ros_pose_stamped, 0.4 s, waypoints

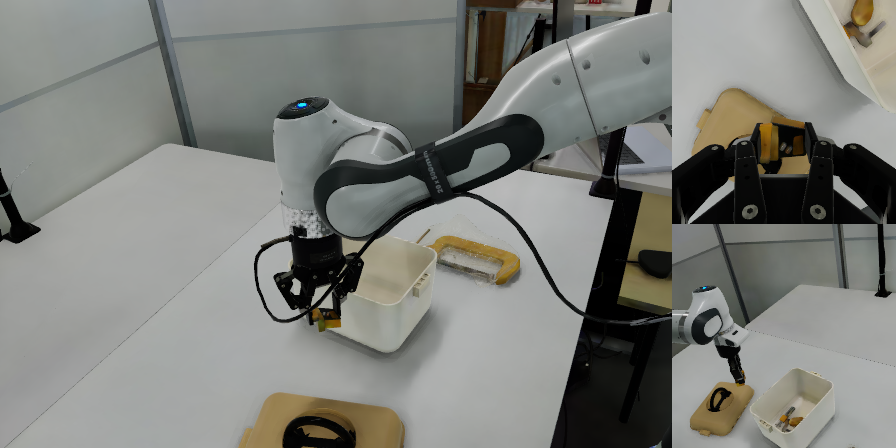R 562 185 177, 1 1 -100, -59 -81 -2, 44. Camera 138 710 787, 49 -67 -55, -83 -55 -7
pose: {position: {x: 0.5623, y: 0.1847, z: 0.1766}, orientation: {x: -0.951, y: 0.310, z: -0.002, w: 0.008}}
gripper: {position: 0.0435}

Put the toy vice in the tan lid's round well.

pose: {position: {x: 0.5160, y: 0.2667, z: 0.1048}, orientation: {x: -0.832, y: 0.555, z: -0.005, w: 0.008}}
gripper: {position: 0.0030}
